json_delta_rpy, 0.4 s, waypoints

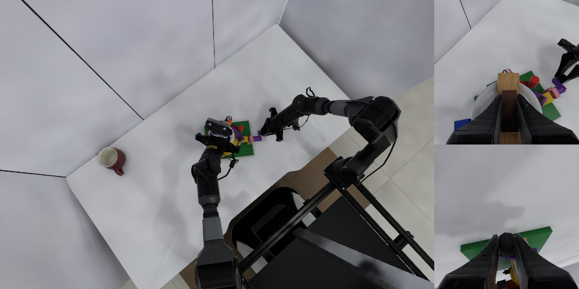R 307 -174 43, 12 52 -85, -82 53 21, 17. L 387 -4 210, 37 -59 -72, -85 -53 1, 16. Camera 240 140 1022, 15 -12 -98, -63 -78 0

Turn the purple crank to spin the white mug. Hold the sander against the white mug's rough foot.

{"right": {"position": {"x": -4.3, "y": 0.0, "z": -3.4}, "rotation": {"roll": -0.2, "pitch": 1.1, "yaw": 0.5}, "grip": 0.02}, "left": {"position": {"x": 0.1, "y": 0.1, "z": 0.0}, "grip": 0.00}}
